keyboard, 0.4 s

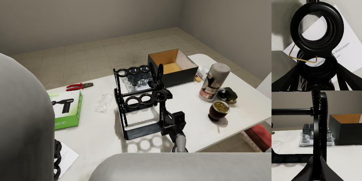R 133 520 361, -27 0 96, 96 0 27, 9. L -378 640 202, 0 100 0, 95 0 32, 55. Base. Camera 679, 0 72 70, 100 0 0

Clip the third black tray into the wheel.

R> x9 L> d7 r14 s2 l1 x41
